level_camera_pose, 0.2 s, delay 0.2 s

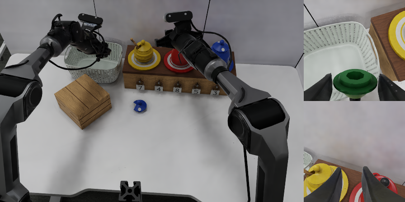R 62 625 757, -25 41 88, 96 0 27, 22. L -183 717 771, 24 82 52, 90 1 -43, 51. Camera 891, 0 79 61, 100 0 0
R516656439475541588596500527022 L454679443524582552590501457051

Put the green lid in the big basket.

R516656439475541588596500527021 L447695457531577556587500451034
